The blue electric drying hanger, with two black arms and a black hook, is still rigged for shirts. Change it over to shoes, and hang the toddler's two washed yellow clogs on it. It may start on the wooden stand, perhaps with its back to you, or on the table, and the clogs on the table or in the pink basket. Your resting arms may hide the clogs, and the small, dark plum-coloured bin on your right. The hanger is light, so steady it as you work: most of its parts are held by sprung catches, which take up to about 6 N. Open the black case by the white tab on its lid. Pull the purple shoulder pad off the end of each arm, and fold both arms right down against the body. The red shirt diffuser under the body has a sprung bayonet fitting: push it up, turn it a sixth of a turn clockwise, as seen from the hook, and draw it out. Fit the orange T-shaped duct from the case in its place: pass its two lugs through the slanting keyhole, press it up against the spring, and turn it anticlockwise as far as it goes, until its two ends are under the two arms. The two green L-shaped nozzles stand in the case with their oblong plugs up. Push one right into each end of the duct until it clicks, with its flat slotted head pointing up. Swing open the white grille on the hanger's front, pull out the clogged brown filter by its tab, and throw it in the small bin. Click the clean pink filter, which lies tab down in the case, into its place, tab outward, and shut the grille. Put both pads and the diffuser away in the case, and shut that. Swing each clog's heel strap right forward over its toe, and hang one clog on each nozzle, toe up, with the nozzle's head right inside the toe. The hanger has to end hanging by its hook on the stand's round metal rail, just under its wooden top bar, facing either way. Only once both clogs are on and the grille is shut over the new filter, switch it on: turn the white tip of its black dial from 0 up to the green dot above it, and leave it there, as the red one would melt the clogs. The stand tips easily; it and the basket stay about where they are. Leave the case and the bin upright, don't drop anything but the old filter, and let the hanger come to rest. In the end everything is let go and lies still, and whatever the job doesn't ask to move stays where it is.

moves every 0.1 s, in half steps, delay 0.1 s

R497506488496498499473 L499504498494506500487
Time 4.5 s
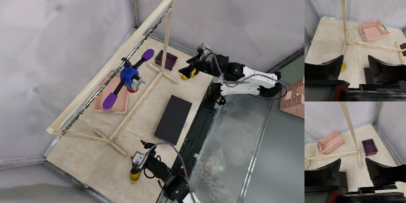C572 R539689369419524553558525578089 L475697255421531552549480585088

R494510477489496497473 L499508498489512499487
R491530442476490490480 L499524490475528499491
R489546414465486485500 L500534484464544497500
R498556380456482475500 L506544476454566498500
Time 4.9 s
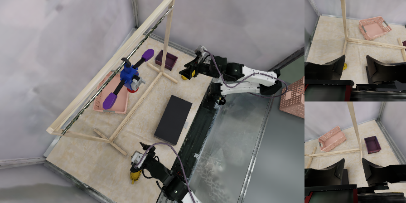C572 R537695361416533544553528580063 L473701253424538553552487584076

R508558363450484468500 L514548474448588500500
R524554352456488460500 L517548472451602503500
R536556351464492452500 L522548473454612504500
R545550355480498449500 L520552476458614505500
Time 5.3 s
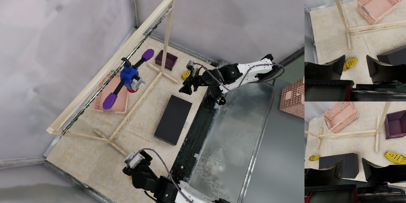C572 R538705334420557517543535583063 L471711244446558561576503565076

R548542363493500450500 L518554474460614505500
R541532375507504457500 L518566468456616499500
R531528386516504460500 L522574459451616497500
R522526397521504469500 L529566463457608493500
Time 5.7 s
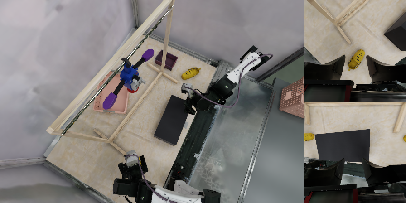C572 R544713311437577510543523587063 L469722238477574564596508526076

R514530401521502471500 L538556465460598490500
R510532421521502478500 L537534469469574492500
R505530436518502483500 L531518475478556494500
R504518462513502488500 L527504484486536495500
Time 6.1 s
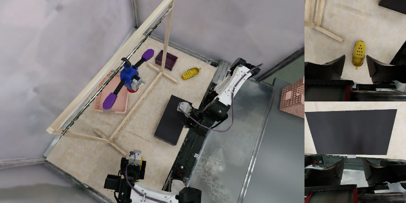C572 R545720292449585516542508590063 L470732233505585552598504483076

R504508478510502491500 L523496492493524496500
R505498495505502496500 L520492497496514495500
R505492503 L516490500498510494500
R508490506 L517490502500506494500
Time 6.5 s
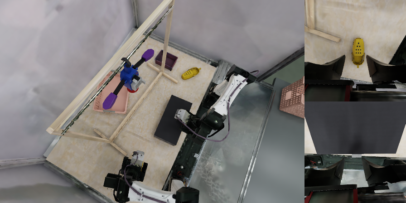C572 R544723287453586519542503591063 L471733232510587547596504473076

R506490507 L517490502500506494500
R505490509 L517492502500504494500
R503490512 L519494503502502493500
R503490512 L519492503502502493500
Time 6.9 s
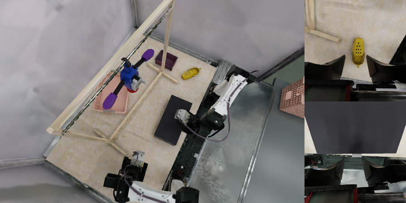C572 R544723287453586519542503591063 L471733231510587547596504472076

R503492512 L519494503502502491500
R503490512 L519494503502502491500
R503490512 L519492503502502493500
R503490512 L519492503502502491500
R503490512 L519494503502502491500
R503490512 L519494503502502493500
R503492512 L519494503502502493500
R502490508 L519492503502502493500
R502490506 L518492504502502493500
R499490502 L519494503502502493500
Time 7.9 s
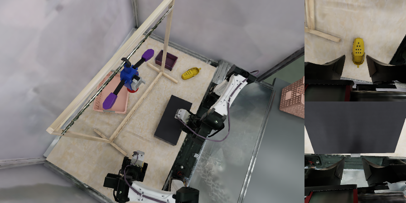C572 R545723288454586521542501591063 L471733231510587547596504472076

R497490503 L519494503502502491500
R496490501 L519492503502502491500
R496490501 L519492503502502493500
R496490501 L518492504502502493500
R496490501 L518494504502502493500
R496490501 L519492503502502493500
R496490501 L519494503502502491500
R496490501 L519494503502502493500
R498490501 L524500504502502491500
R498492501 L529508507503504489500
R498492501 L527526507503502489500
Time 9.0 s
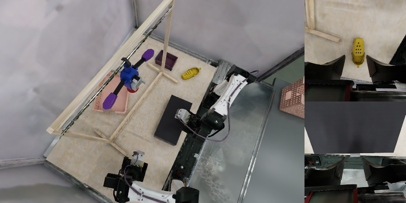C572 R545723288454586521542501591063 L471733231510587547596504472076

R496494501 L525546508503500489500
R497494503 L523558508504500491500
R496494501 L517558510504500493500
R496494501 L515550510503498495500
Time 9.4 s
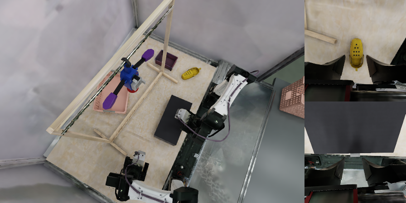C572 R545723288454587521542501591063 L473739231512587547596502472076

R498494501 L511532511
R496494501 L513526511503498495500
R496494501 L513524509505500495500
R496494501 L519526507504500493500
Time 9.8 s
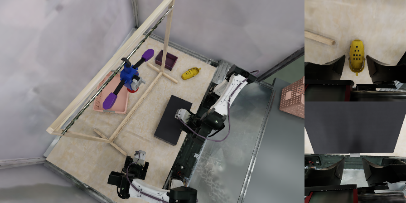C572 R545723288454587521542501591063 L472745232510588547596504472076

R498494501 L521526507504500491500
R498494501 L519516507504500491500
R496494501 L519514507504500493500
R496494501 L521516507504500491500
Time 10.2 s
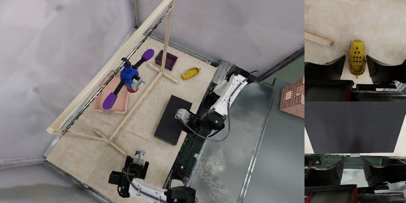C572 R545723288454587521542501591063 L472747232510588547596504472076

R496494501 L522514506504500491500
R496494501 L522508506504500491500
R496494501 L522504506504500491500
R496494501 L524504506504500491500
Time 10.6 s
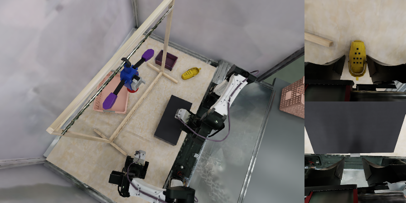C572 R545723288454587521542501591063 L472749232510588547596504472076

R498494501 L522500504502500491500
R498494501 L519498503502500493500
R497494503 L519496503502500493500
R497496503 L519496503502500493500
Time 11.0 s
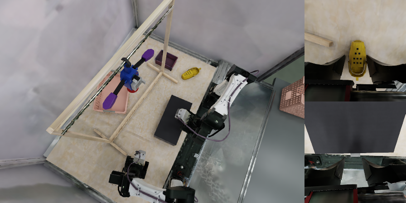C572 R545723288454586520543501591063 L472749232510588547596504472076

R497496503 L519496503502500493500
L519496503502500493500
L519496503502500493500
L518496504502500493500
L516496504502500493500
L514496505502500493500
L511496503
L511496503
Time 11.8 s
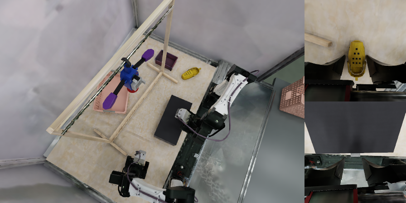C572 R545722288454586520543502590063 L473749232511587547596503472076

L509496504
L507496504
L507498504
L507496504
L507498504
L507498504
L507496504
L507498504
L507496504
L507498504
L508496506
L510494508
L510494508
L510494508
L510494508
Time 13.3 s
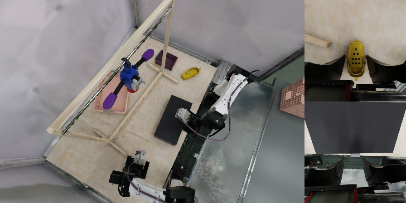C572 R545722288453586520543502590063 L473749232511587547596502472076

L510494506
L508494506503498497460
L508496506503498497460
L507496504503498497460
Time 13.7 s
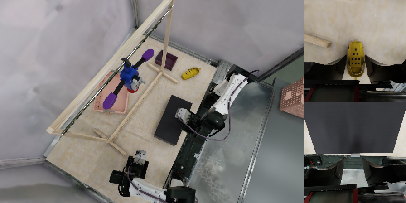C572 R545722288453586520543502590063 L473749232512587547596502473063

L507496504503500497460
L505496505503500497460
L505496505504500499460
L505498503
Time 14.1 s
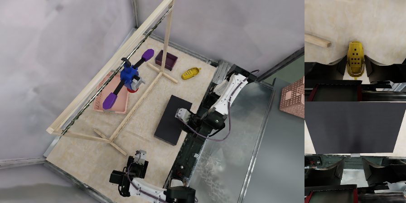C572 R545722288453586520543502590063 L474749232512587547596502473062

L502500501
hold
hold
L503500503
L503500503
L503500503
L503500503
L503500503
L503500503
L503500503
L503500503
L503500503
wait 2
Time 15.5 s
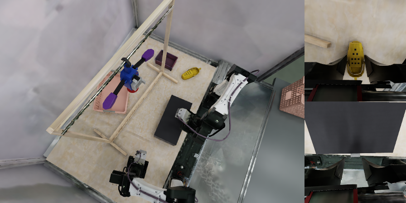C572 R545722288453586520543502590063 L474749233512587548596502472062

L501484504
L500466506
L500434508
L494406510499500502490
L481404545498504509490
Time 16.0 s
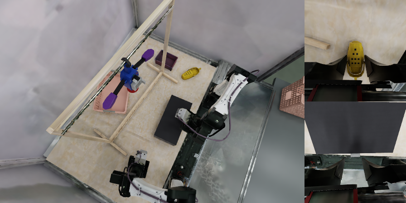C572 R545722288453586520543502590063 L476745234515585550596500472062

L480422578498508507490
L490462629499512502490
L489490656500510500490
L487510673501504504490
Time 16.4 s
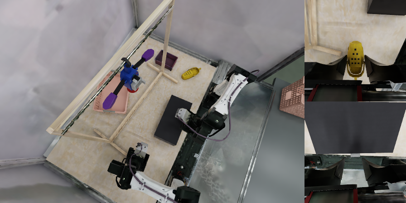C572 R545722288453586520543502590063 L476735250519584550592501462062

L475514681503498510490
L473506690506494515490
L475500698511492518490
L487498703511490518490
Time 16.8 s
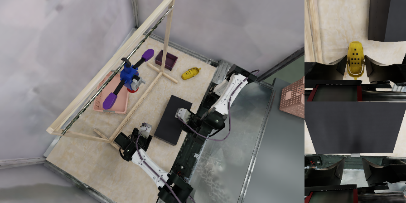C572 R545722288453586520543502590063 L480740273525583549590499455062

L499496701511488518490
L512492696505488517490
L523490691500488516490
L524486663495488518490
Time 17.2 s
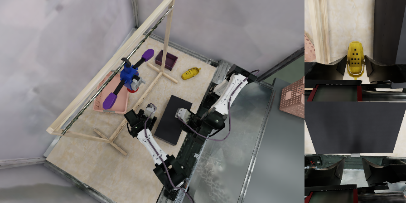C572 R545722288453586520543502590063 L488742301528582550588499452062

L521484637491486519490
L508490591489486520490
L495496557487486520490
L485514527489486520490
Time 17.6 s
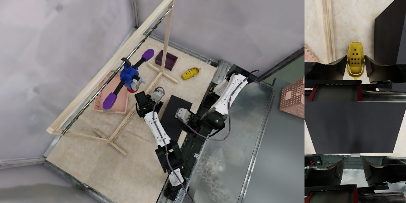C572 R545722288453586520543502590063 L496741321528584547586499450062

L477528515490486517490
L473532514495488518490
L473536516498490517490
L476534517500490516490
